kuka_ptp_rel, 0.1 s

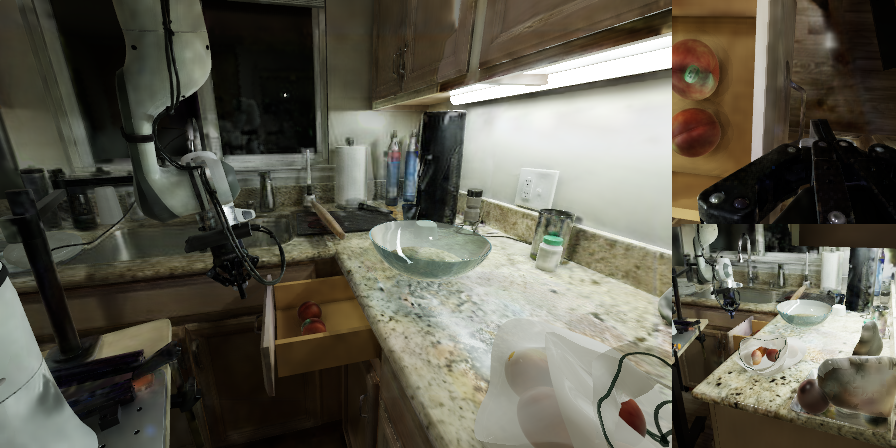R joints 20 18 26 -144 -49 148 15, 298 285 -22, 14 -24 -96, -95 26 -20, 0. Camera 208 -344 350, 47 82 -31, 87 -50 -1

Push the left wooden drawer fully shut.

PTP_REL {A1 3.62, A2 4.95, A3 -2.93, A4 2.69, A5 -6.47, A6 -0.34, A7 7.06}
GRIP(0.3)
